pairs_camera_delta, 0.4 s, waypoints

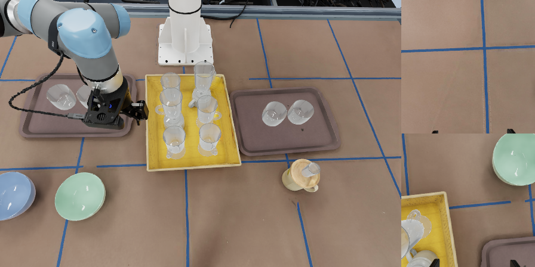R -228 -35 658, -13 44 89, -99 -10 -10, 88. L 797 -123 763, -3 42 91, -100 -1 -3, 88. Camera 809, 5 -42 -91

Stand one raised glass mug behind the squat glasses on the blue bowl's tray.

R: position x=+138 y=-95 z=+15 rotation rx=+0.9 ry=+5.0 rz=+0.7
